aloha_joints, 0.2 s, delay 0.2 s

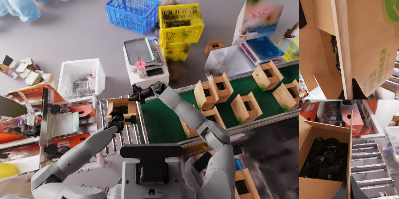R joints -48 -25 59 80 -31 -19 57, 599 133 334, -12 89 -44, 99 11 -5, 4. L joints 16 50 -38 -131 -65 55 78, 487 195 338, 64 7 -76, -76 -2 -65, 4. Camera 23 3 1418, 47 0 -88, -1 -100 -1
[0.286, 0.873, -0.656, -2.294, -1.139, 0.954, 1.370, 0.04, -0.837, -0.430, 1.027, 1.388, -0.538, -0.340, 0.992, 0.04]

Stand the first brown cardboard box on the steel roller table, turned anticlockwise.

[0.051, 0.670, -0.476, -2.274, -1.445, 0.916, 1.446, 0.00, -0.874, -0.357, 1.065, 1.274, -0.529, -0.273, 1.057, 0.00]
